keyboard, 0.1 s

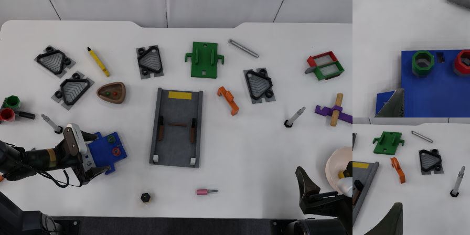R 297 559 117, -10 50 86, 99 4 10, 99. L -227 811 225, 69 65 32, 44 -3 -90, 99. Camera 858, 0 92 38, 100 0 0

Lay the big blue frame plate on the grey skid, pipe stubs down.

-
